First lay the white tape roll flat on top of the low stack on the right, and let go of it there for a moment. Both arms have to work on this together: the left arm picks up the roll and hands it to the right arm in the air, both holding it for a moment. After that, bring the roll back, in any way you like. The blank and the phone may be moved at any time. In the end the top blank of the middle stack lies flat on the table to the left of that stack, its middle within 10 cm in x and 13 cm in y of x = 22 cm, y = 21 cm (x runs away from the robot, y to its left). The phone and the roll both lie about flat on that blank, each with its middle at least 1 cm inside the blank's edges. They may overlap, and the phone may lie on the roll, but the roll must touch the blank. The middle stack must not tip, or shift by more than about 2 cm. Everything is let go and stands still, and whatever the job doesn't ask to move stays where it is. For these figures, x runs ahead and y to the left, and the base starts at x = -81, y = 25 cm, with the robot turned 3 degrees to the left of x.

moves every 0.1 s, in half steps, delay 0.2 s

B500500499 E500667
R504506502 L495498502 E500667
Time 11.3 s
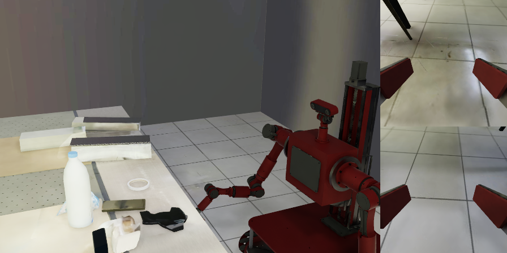C519 R482852795432568473461497592092e602814849 L575859602431565469459500591092e700816651 E500519

R504506502 L495498502 E500622
R502504501 L497498501 E500552
L497498501 E500511
L497498503
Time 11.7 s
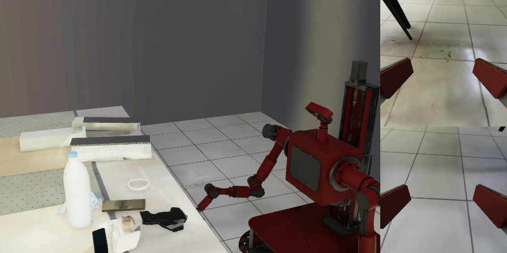C519 R482852795432568473461497592092e602814849 L575859602431565469459500591092e700816651 E500543

L491488501e494500500
L472462499498500504500e480500492
L447422502495502507500e460498486
L429384503494502510500e440494477
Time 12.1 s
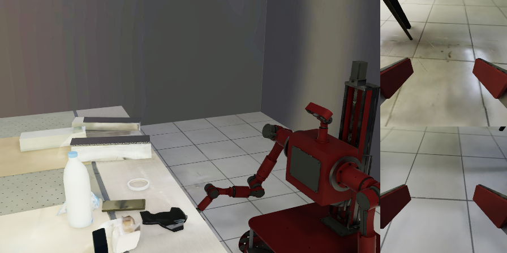C519 R482852795432568473461498592092e602814849 L572856602430564469459500591092e697816650 E500545

L419348503492502514500e423490470
L417316507491502516500e408482466
L422290511490502518500e397474462
L433270516487502521500e388462458
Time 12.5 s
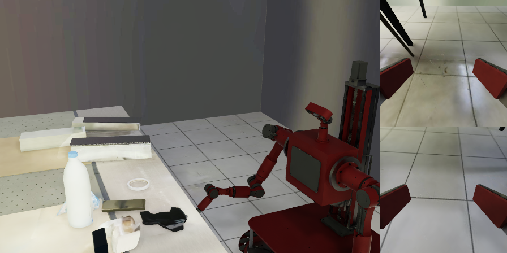C519 R482852795432568473461498592092e602814849 L556825603424556466461502592092e682813644 E500545

L452260521488500523500e384452456
L477256529490500524500e381440457
L500258532490500524500e381428457
L519272534491500522500e387418460
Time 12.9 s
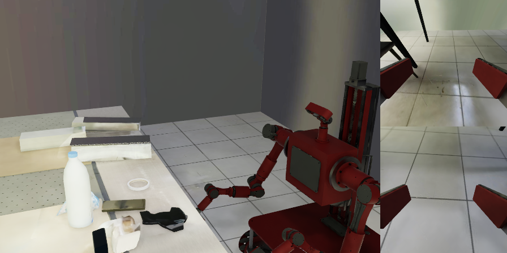C519 R482852795432568473461498592092e602814849 L546774608416541463461504592092e658803636 E500545

L540290534491500522500e395412465
L555310536493500523500e405408467
L562338534495502522500e418408473
L565360531494502519500e427408476
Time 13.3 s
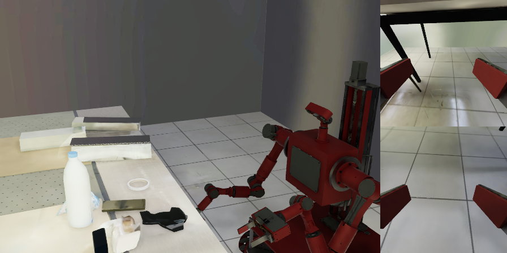C519 R482852795432568473461498592092e602814849 L554730616411524461460503592092e637786628 E500545

L563386526496500516500e439412481
L556412521498502514500e452422486
L548434515498502510500e465438490
L537456511500502506500e474452494
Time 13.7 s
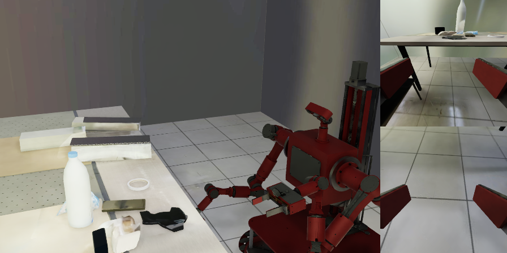C519 R482852795432568473461498592092e602814849 L567705621409512461461501592092e623769623 E500545

L519474506e486472496
L506490502e496492498
hold
hold
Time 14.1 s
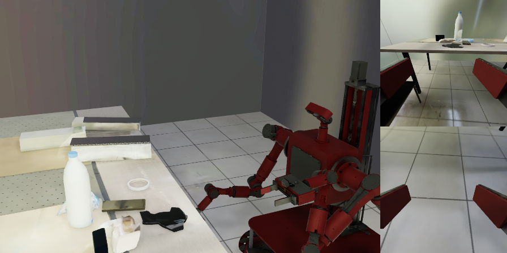C519 R482852795432568473461498592092e602814849 L572699622408509461461500592092e619762622 E500545

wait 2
R496486494e495500496
R481446479498498506500e482496486
R462390461495496511500e464492472
R455340447493496517500e444484457
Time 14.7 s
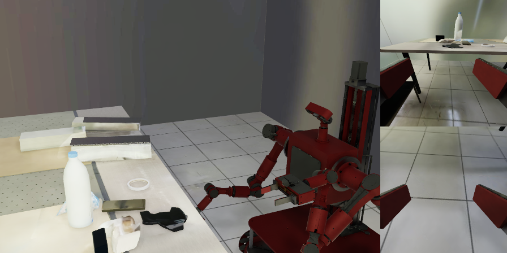C519 R480847793431567472461497592092e599813847 L572699622408509462461500592092e619761622 E500545

R455296440492496520500e431476448
R465262442492496525500e420466437
R481236451490496528500e412456431
R504222463490498528500e407442427
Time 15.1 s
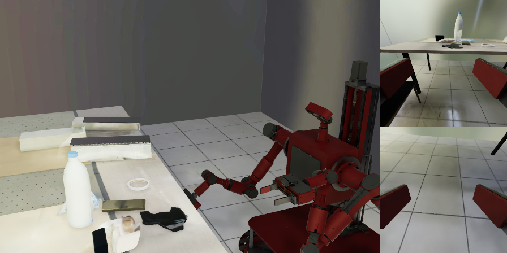C519 R472806782423555467458496591092e586807837 L572699623408509462461500592092e619761622 E500545

R529220477490500530500e406430424
R555232492487500531500e411422427
R576254505485502531500e419416430
R591284516486502529500e426410433
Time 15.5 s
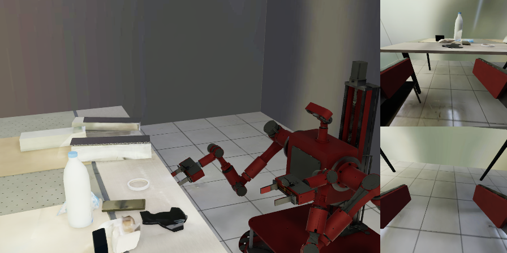C519 R478747777414534463459495591092e567794821 L572699623408509462461500592092e619761622 E500545

R597320521486502524500e436408439
R596350524484502524500e448412448
R588386523485502520500e459422457
R576416520489502517500e471434466
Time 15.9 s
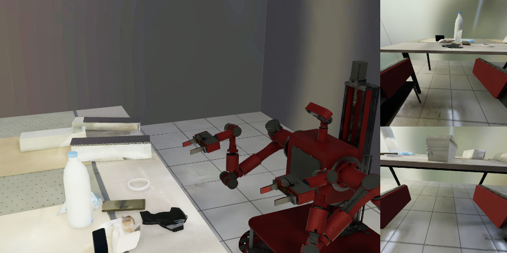C519 R498708781409513462461497592092e554776809 L572699623408509462461500592092e619761622 E500545

R555442514491500511500e480450475
R531472509495500507500e488470487
R511490505e495490496
hold
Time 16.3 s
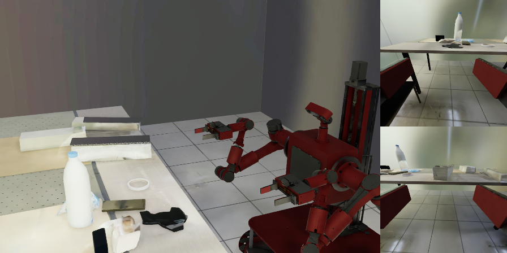C519 R511695785408502462462500592092e549765803 L572699623408509462461500592092e619761622 E500545

hold
hold
hold
R499488497504500491460 L500490500502500494500
R497478497507500483460 L497480501505500487500
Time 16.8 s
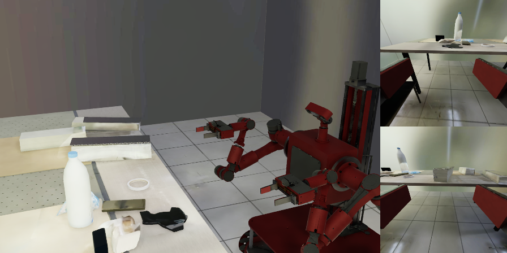C519 R511695785408502462462500592092e550762798 L572699623408509462461500592092e617759623 E500545

R498470495507500483483 L496472500507500483500
R501482487502498484495e567440411 L497476501505500487500
R500478489503500486500 L497472501505500489500
R499480497503500488500 L498484499501500492500
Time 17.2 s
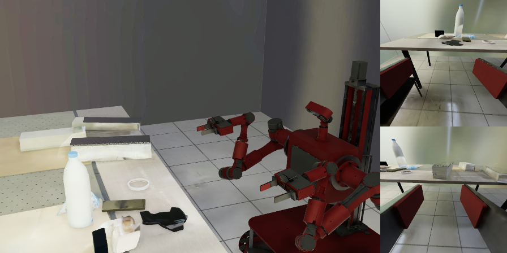C519 R510691784408514463462499593053e557750783 L571694623410520462461500592092e614749624 E500545

R499478497506498485500 L498482499504500491500
R495478496505500487500 L496476500507500483500e487444525
R500478500505500487500 L497480501504500491500e497464523
R502482501505500489500 L499484502502500496500
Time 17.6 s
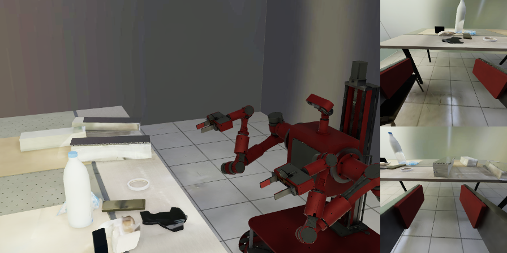C519 R509688783410524463462500593052e559740780 L571691622412530463461500592092e614741626 E500545

R499476497506500485500 L498482499505500489500
R494476493505500487500 L496474500507500483500
R499478497505500487500 L497480501504500491500
R500476500506500485500 L498480499504500491500
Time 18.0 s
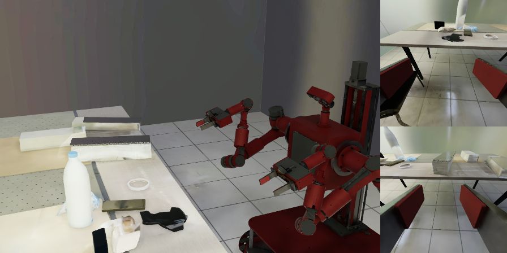C519 R509684783413534465463500593052e559731781 L570688623415538464461499592092e614733629 E500545

R498478499505500487500 L498482499505500489500
R497478497505500487500 L497474501505500487500
R499482497505500489500 L498484499504500491500
R499478497505500487500 L497480501504500491500
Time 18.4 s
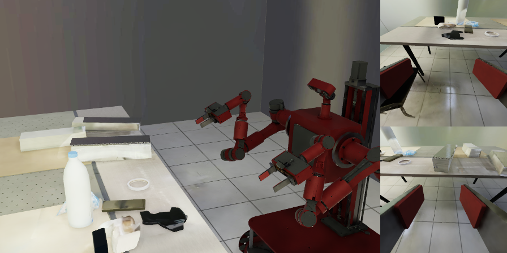C519 R508680782417543466462500593052e558721781 L570685623418546465461499592092e614725630 E500545

R495478496505500487500 L497476501504500484500e491448522
R498480499505500487500 L497478501504502491500e499466517
R500482500504500491500 L497486501504500495500
R499476497505500487500 L498482499505500489500
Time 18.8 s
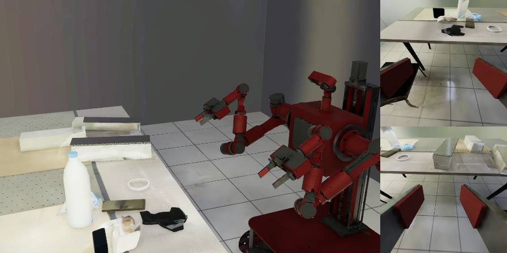C519 R508677782421552468462500593052e558713782 L569681623422553467461500592092e613716633 E500545

R497478497505500487500 L497474501506500485500
R498478499505500487500 L497480501504500491500
R498476499506500485500 L498480499504500491500
R499478497505500487500 L498480499505500489500
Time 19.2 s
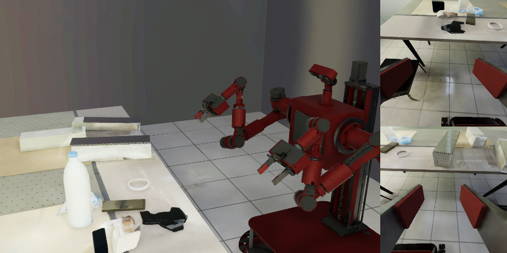C519 R508674781426560470462500593052e557704783 L569677623426560469461500592092e613709634 E500545

R499474497506500485500 L497476501505502487500
R497476497506500485500 L497472501505500483500
R498480499503500486500 L500482500502500490500
R498476499504500484500 L498480499504500491500
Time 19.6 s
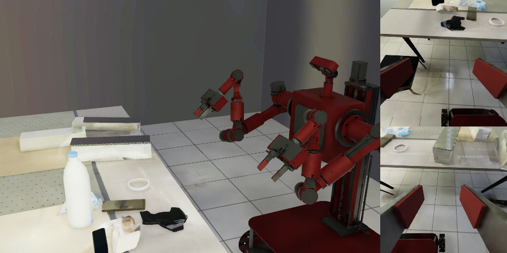C519 R507670780433569472462500592052e556695784 L568674623433569472461500592092e613701635 E500545

R497478497505500487500 L498482499505500489500
R497472497506500485500 L497474501505500487500
R497474497506500485500 L497472501507500483500
R498480499505500487500 L497480501504502491500
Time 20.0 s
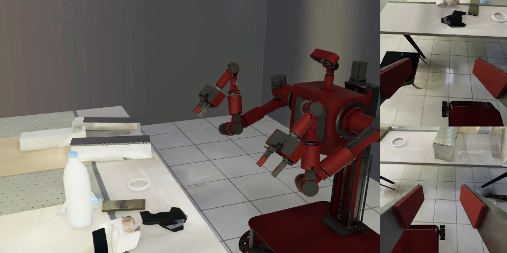C519 R507666780440576475462500592052e555687786 L568670623439575474461500592092e613693636 E500545

R498476499505500487500 L497480501504502491500
R499478497505500487500 L498482499505500489500
R499474497507502483500 L498476499505500487500
R499476497506502485500 L497472501506500485500
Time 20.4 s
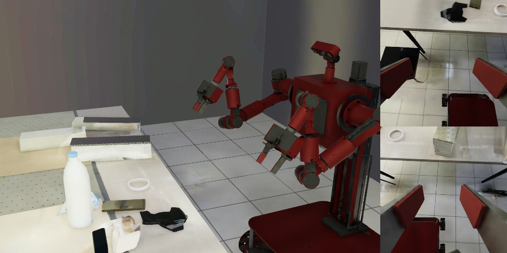C519 R506662779448583478461500592052e554678787 L568666623445580477461500592092e613684637 E500545

R498478499505500489500 L497480501504500491500
R499476497505500487500 L498480499504500491500
R499478497505500487500 L500482500505500489500
R497472497507500483500 L499476502505500487500
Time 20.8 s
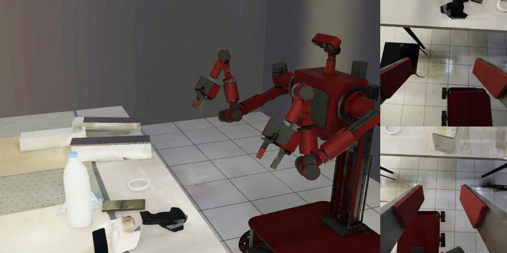C519 R506658778456588482462500592052e554669787 L567662623453586480461500592092e613675638 E500545

R497476497506500485500 L497472501506500485500
R498478499505500489500 L498482499504502491500
R498476499505500487500 L498480499504502491500
R499478497506500485500 L497480501505500489500
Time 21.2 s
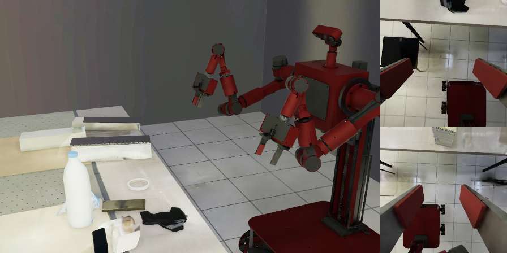C519 R505654778465593485462500592052e553660788 L567658623461591484461500592092e614666638 E500545

R497472497507500483500 L497474501505500487500
R499474497505500487500 L497472501507500483500
R498478499505500487500 L498482499504500491500
R497476497506500485500 L498480499504500491500
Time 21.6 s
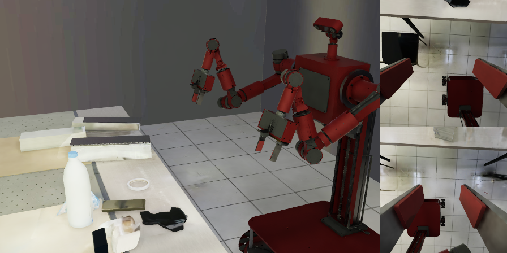C519 R505650777475596489461500592052e552651789 L566654623471595488461500592092e614658639 E500545

R497478497505500487500 L499480502503500486500
R498484499503500493500 L500486500500500494500
R500494500 L500494500
hold
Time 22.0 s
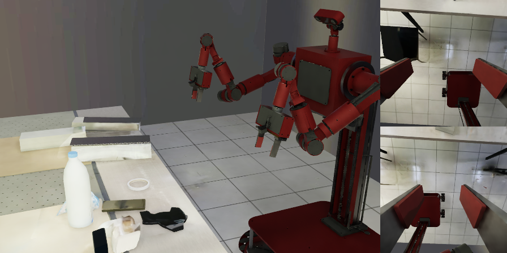C519 R505646777484598493461500592052e552644790 L566651623477597489461501592092e614651639 E500545

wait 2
R498506504504502502500e504506500
R492532510515506506500e513524501
R487562516528508511500e527550503
R483588525539508516500e543574505
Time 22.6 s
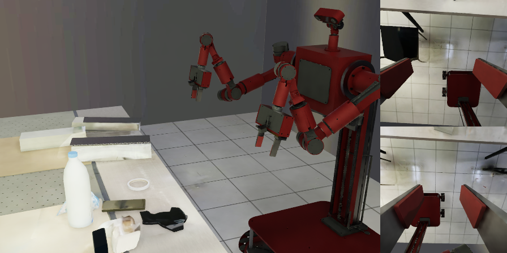C519 R504649778481598498464495593052e554647790 L566651623477597489461501592092e614651639 E500545

R484604533547504522500e560592507
R490604535555500529500e577604512
R500598530562494534500e594608519
R512586514566482538500e610610526
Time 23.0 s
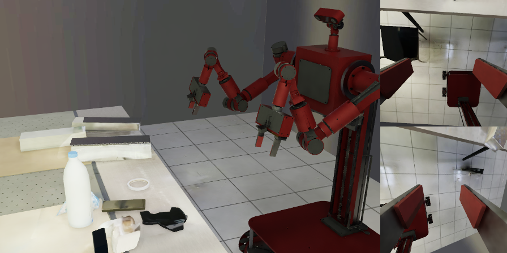C519 R500669784465588532472457586052e566664792 L566651623477597489461501592092e614651639 E500545

R528570490566470540500e625606532
R545554458560458542500e637596539
R569542422555448540500e644582544
R595532390549442538500e645566547
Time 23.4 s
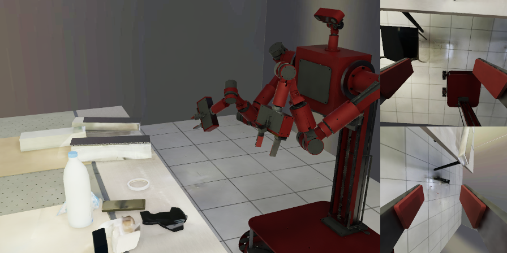C519 R505684782432549555479415549052e591686798 L566651623477597489461501592092e614651639 E500545

R617520369540438534500e641548545
R639518356532436528500e637534546
R653514360525438523500e624520545
R652504373518444518500e607510540
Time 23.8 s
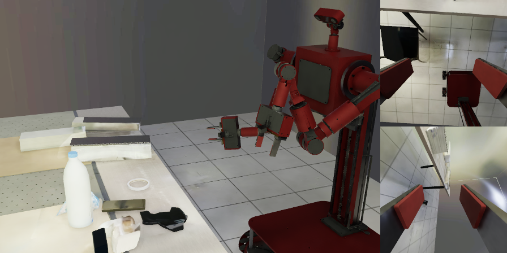C519 R528688755404512526491401513052e620698808 L566651623477597489461501592092e614651639 E500545

R638502397512454514500e588502532
R609500424507466509500e564498524
R565498458502480505500e535498515
R525500487502492501500e514498508
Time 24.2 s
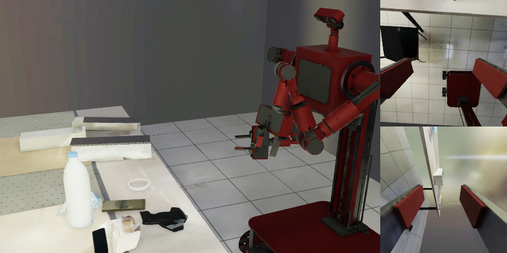C519 R557689732400499492501400501052e638700814 L566651623477597489461501592092e614651639 E500545

R504500500
hold
hold
hold
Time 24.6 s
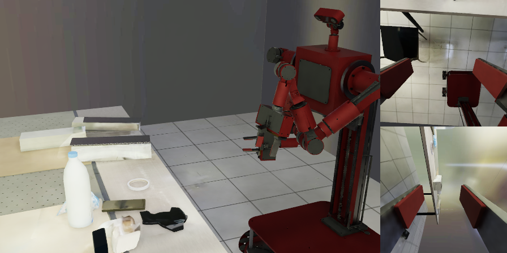C519 R561688730401498488502400500052e641700816 L566651623477597489461501592092e614651639 E500545

B504497500
B508494500
B512491500
B514489500
B515488500
B515488500
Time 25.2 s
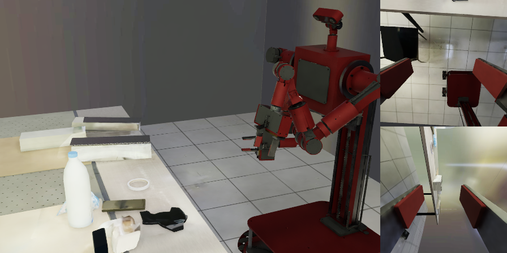C519 R558688730401498488502400500052e639700816 L564651623477597489461501592092e612651639 E500545

B515488500
B515487500
B515487500
B515487500
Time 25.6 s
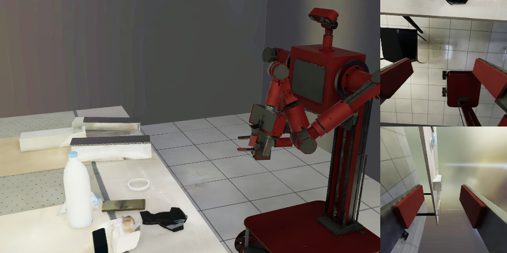C519 R554688732401498488502400500052e635700818 L559651625477597489461501592092e607651641 E500545

B515488500
B515488500
B515488500
B515488500
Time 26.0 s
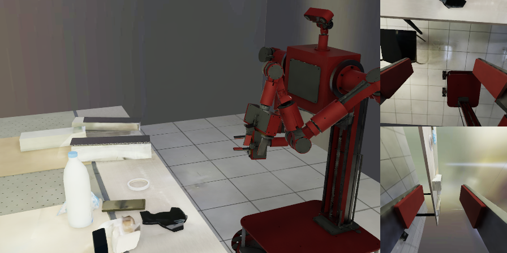C519 R549688733401498488502400500052e630700819 L554651626477597489461501592092e602651642 E500545

B516488500
B516488500
B516487500
B515487500
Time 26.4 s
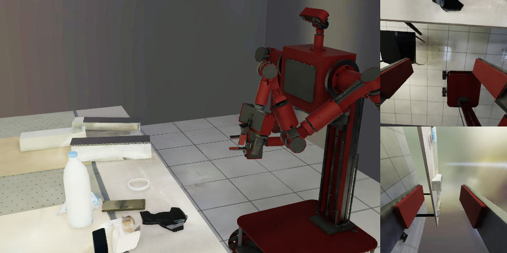C519 R544688734401498488502400500052e625700820 L550651627477597489461501592092e597651644 E500545

B515487500
B515488500
B515488500
B515488500
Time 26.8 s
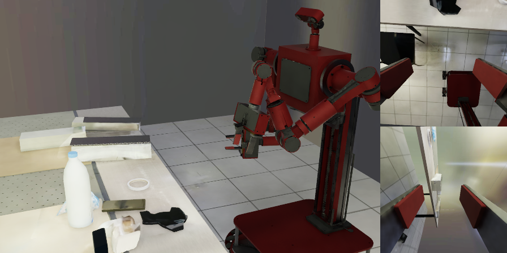C519 R539688736401498488502400500052e620700822 L545651629477597489461501592092e593651645 E500545

B515488500
B515488500
B515488500
B515488499
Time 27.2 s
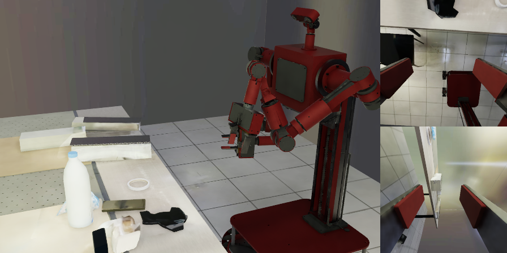C519 R534688737401498488502400500052e615700823 L540651630477597489461501592092e588651646 E500545

B515487500
B515487500
B516487500
B516488500
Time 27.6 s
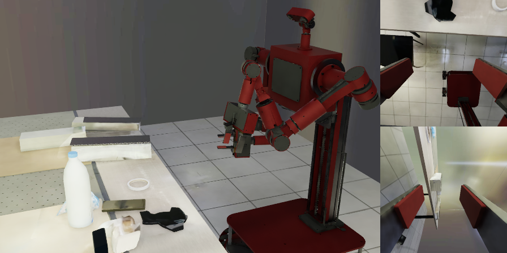C519 R530688739401498488502400500052e611700824 L535651632477597489461501592092e583651648 E500545

B516488500
B515488500
B515488500
B515488500
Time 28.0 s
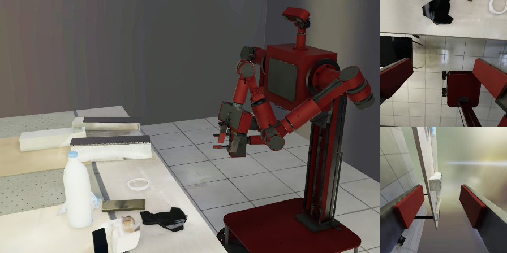C519 R525688740401498488502400500052e606700826 L530651633477597489461501592092e578651649 E500545

B515488500
B515487500
B515487500
B515487500
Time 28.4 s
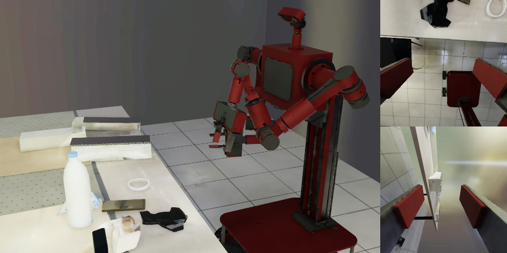C519 R520688741401498488502400500052e601700827 L526651634477597489461501592092e573651650 E500545

B515488500
B515488500
B515488500
B515488500
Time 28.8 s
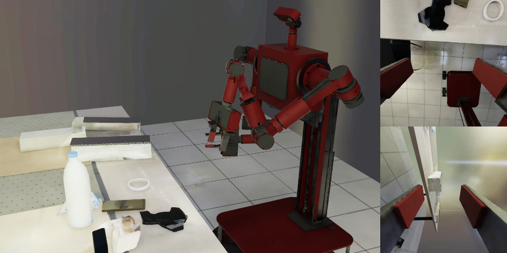C519 R515688743401498488502400500052e596700829 L521651636477597489461501592092e569651652 E500545

B516488500
B516488500
B516488500
B515487500
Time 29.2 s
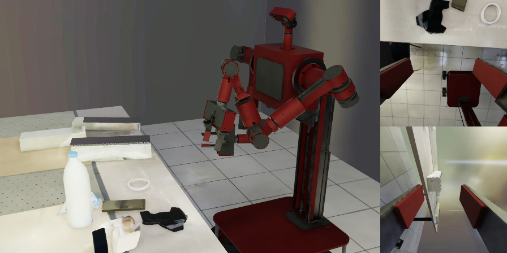C519 R511688744401498488502400500052e592700830 L516651637477597489461501592092e564651653 E500545

B515487500
B515487500
B515488500
B515488500
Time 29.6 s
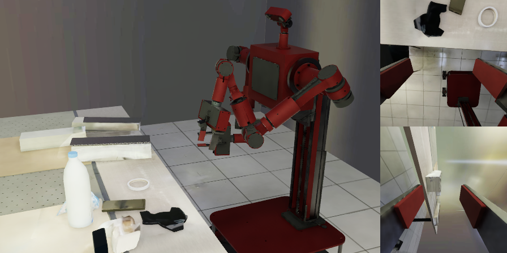C519 R506688745401498488502400500052e587700831 L511651638477597489461501592092e559651654 E500545

B515488500
B515488500
B515488500
B515488500
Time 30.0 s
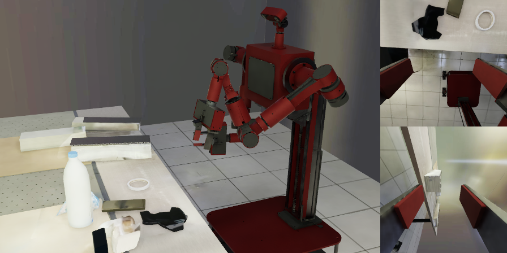C519 R501688747401498488502400500052e582700832 L506651640477597489461501592092e554651656 E500545

B515488500
B515487500
B516487500
B516487500
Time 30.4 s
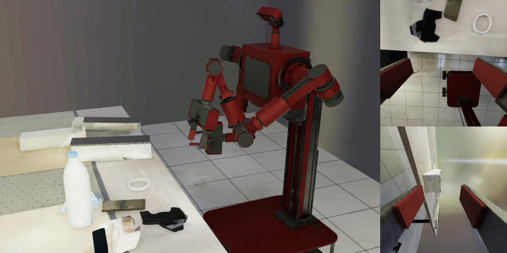C519 R496688748401498488502400500052e577700834 L502651641477597489461501592092e550651657 E500545

B516488500
B515488500
B515488500
B515488500
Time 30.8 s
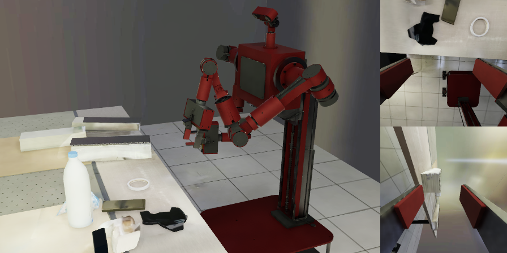C519 R491688749401498488502400500052e572700835 L497651642477597489461501592092e545651658 E500545

B515488500
B515488500
B515487500
B515487500
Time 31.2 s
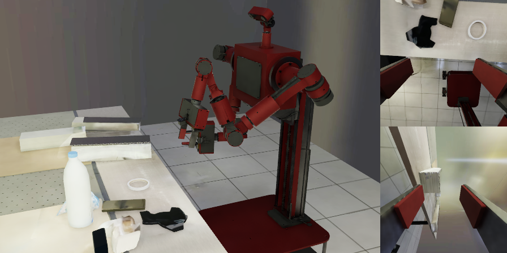C519 R487688751401498488502400500052e568700837 L492651644477597489461501592092e540651660 E500545

B515487500
B515488500
B515488500
B515488500
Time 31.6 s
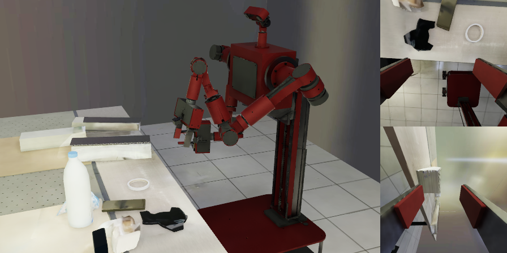C519 R482688752401498488502400500052e563700838 L487651645477597489461501592092e535651661 E500545

B515488500
B516488500
B516488500
B516488500
